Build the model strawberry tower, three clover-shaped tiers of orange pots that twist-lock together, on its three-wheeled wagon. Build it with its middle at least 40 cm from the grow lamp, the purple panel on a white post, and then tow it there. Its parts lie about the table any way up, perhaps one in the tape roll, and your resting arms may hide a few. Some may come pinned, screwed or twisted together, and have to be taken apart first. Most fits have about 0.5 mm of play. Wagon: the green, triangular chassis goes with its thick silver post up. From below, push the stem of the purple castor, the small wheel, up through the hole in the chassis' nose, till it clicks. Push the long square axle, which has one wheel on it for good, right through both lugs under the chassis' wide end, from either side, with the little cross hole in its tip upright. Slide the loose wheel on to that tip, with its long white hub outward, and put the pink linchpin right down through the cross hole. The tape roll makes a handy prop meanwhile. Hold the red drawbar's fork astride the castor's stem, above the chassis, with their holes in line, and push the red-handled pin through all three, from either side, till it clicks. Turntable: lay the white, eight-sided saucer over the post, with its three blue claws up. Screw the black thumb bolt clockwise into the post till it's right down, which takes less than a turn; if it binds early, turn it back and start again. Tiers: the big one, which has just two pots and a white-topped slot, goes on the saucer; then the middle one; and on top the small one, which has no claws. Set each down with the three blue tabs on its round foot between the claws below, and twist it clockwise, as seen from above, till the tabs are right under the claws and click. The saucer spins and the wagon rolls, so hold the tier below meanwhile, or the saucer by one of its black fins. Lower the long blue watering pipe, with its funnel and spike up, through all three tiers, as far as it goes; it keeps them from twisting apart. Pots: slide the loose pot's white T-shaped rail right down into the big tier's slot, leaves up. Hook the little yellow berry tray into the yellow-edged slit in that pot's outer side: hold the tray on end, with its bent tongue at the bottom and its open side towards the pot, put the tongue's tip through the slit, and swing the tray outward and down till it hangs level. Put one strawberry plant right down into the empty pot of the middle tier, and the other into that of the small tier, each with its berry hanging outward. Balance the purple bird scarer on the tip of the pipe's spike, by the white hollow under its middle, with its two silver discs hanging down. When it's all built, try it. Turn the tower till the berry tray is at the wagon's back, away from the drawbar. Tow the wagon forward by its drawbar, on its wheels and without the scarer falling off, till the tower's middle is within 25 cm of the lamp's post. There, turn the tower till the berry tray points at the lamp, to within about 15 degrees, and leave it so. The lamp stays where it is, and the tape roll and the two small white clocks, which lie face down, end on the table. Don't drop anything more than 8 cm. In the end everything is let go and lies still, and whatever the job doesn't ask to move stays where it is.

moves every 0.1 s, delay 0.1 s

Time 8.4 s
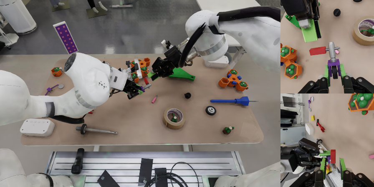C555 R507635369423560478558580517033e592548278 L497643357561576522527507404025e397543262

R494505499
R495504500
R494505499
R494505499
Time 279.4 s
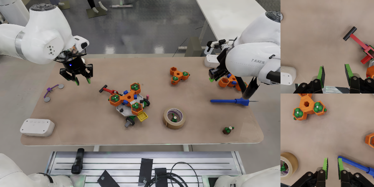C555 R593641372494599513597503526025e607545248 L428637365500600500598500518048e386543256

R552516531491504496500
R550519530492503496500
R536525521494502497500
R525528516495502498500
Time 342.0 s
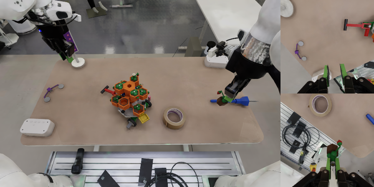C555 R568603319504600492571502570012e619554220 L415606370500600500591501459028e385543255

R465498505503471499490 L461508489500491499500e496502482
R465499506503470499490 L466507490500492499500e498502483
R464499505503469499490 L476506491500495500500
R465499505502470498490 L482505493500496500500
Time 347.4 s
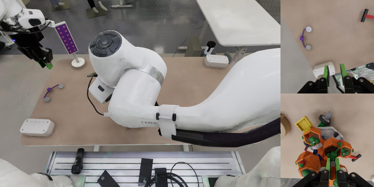C555 R478630338498597525400498498012e583546264 L398609366501600500596499472028e382544247

R499505500
R499502500
hold
hold
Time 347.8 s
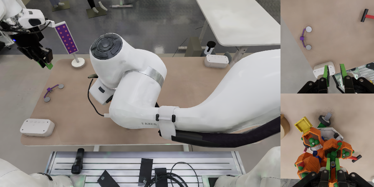C555 R478630338498597525400498498012e583546265 L398609366501600500596499472028e382544247

R500501500500500500514
R500501500500500500507
R500501500500500500507
hold
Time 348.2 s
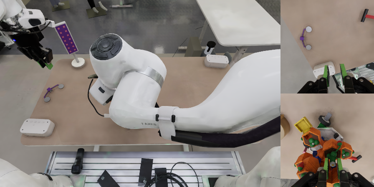C555 R478631338498597525400498498019e583546264 L398609366501600500596499472028e382544247

hold
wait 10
R500485496
R501469492
R519460492497504501540
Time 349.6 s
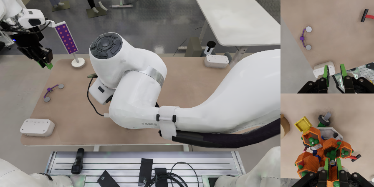C555 R478625337497597526400498498019e586546263 L398609366501600500596499472028e382544247

R535466495494507502540
R551485505492510504540
R555497506491511504537
R557506508490511505527
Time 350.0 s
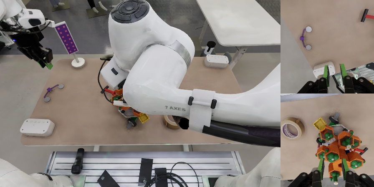C555 R497616338496599516401494512052e596544257 L398609366501600500596499472028e382544247

R555505508489512505518
R554505508488513506508
R553504508488514506500
R551504508489514506500
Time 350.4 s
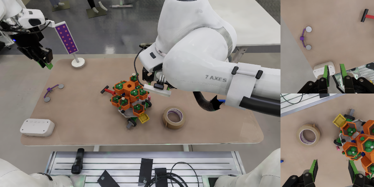C555 R520618341490599502406490533069e607544251 L398609366501600500596499472028e382544247

R551504507488514506500
R550504507488515506500
R550503508487516506500
R549502507487516506500
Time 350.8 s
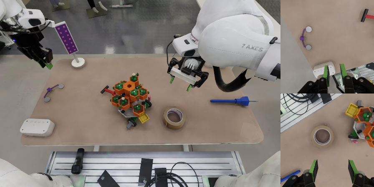C555 R542620344481598489418490556069e613545247 L398609366501600500596499472028e382544247

R549503508487516507500
R549504508487516507500
R548504507487516507500
R547506508487516507500
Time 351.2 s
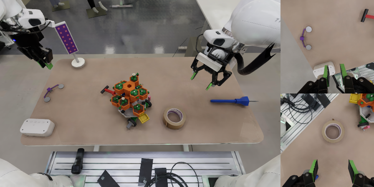C555 R563622347467592478435495576069e616546247 L398609366501600500596499472028e382544247

R547508510487516506500
R546512509487516506500
R545514508487516507500
R545517507487516507500
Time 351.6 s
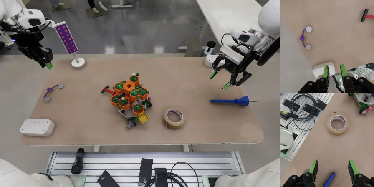C555 R583627350453584472456505590069e615545252 L398609366501600500596499472028e382544247

R546519508487516507500
R545520509488515506500
R545521509488515506500
R546521508488515506500
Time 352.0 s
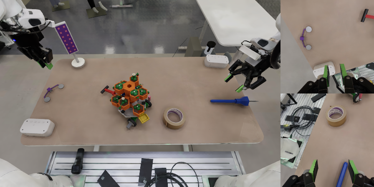C555 R603636352439574471478519596069e612546265 L398609366501600500596499472028e382544247

R547521508489515507500
R548521509489514506500
R548521510489514506500
R549521511490513505500
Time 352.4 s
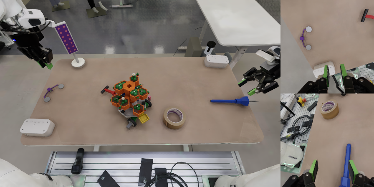C555 R623645354427563474497534594069e609552286 L398609366501600500596499472028e382544247

R551522510491512505500
R549522509492511505500
R546522510493510505500
R531525507494507504500
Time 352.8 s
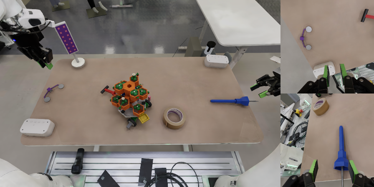C555 R643656356419555481510546588069e614564305 L398609366501600500596499472028e382544247

R518525504496505503500
R497520502498503501500
R488515500
R489506500
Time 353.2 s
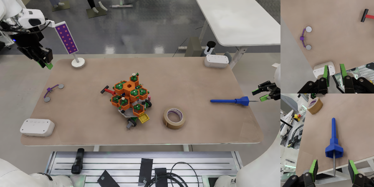C555 R646664356416552483513550586069e619571311 L398609366501600500596499472028e382544247

R496501501
R501498502
R500498501
hold
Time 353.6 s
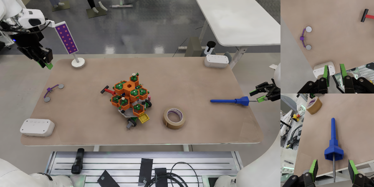C555 R645665356416552483514549586069e618570311 L398609366501600500596499472028e382544247

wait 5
R494504500499501501500
R488507499
R490507499
R492506499
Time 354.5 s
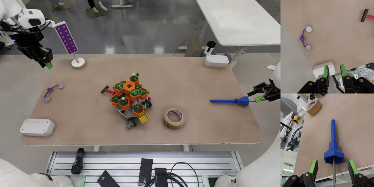C555 R641667356416551483514551585069e617570311 L398609366501600500596499472028e382544247

R493503499
R491506498
R492506499
R496503500
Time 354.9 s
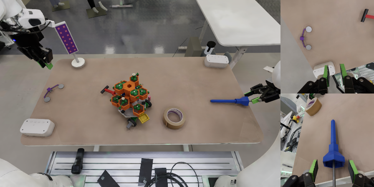C555 R638668355416551483514551585069e615569310 L398609366501600500596499472028e382544247

R496502500
R495503499
R493506498
R495505499
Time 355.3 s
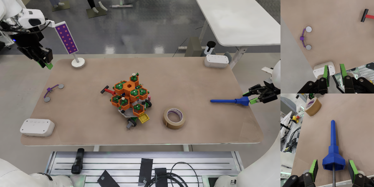C555 R636669355416551483514551585069e615568310 L398609366501600500596499472028e382544247

R498502500
hold
hold
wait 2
R500500500501500500460
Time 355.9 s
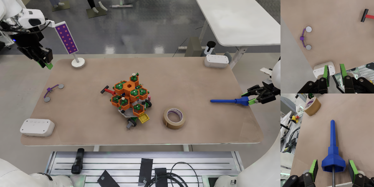C555 R636670355416552484514550585069e614568310 L398609366501600500596499472028e382544247

R500500500501500500460
R500500500500500500460
R500500500500500500460
R500500500500500500460
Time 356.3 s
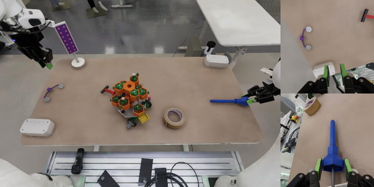C555 R636670355416552484514550586051e614568309 L398609366501600500596499472028e382544247

R500500500500500500460
R500500500500500500460
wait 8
R500485500
R500469500
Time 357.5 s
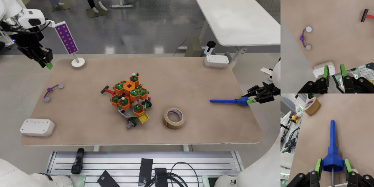C555 R636669355416552484514550586051e614565307 L398609366501600500596499472028e382544247

R487452499496504498490
R474449498493508496490
R456458496491510495490
R451466496490511494490
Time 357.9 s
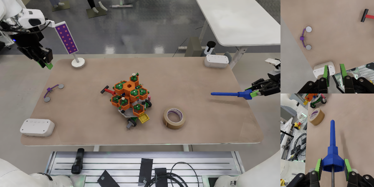C555 R627649355417554487524556579051e612555291 L398609366501600500596499472028e382544247

R449471495489512494490
R450471496488512493490
R451472496487513493490
R452473497487514492490
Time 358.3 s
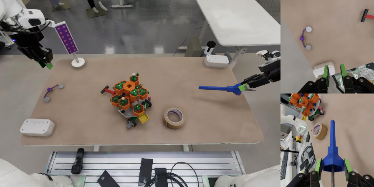C555 R606637354420559491542566562051e613546264 L398609366501600500596499472028e382544247

R452474497487515492490
R452474496486515492490
R454475496486515492490
R455476497485515492490
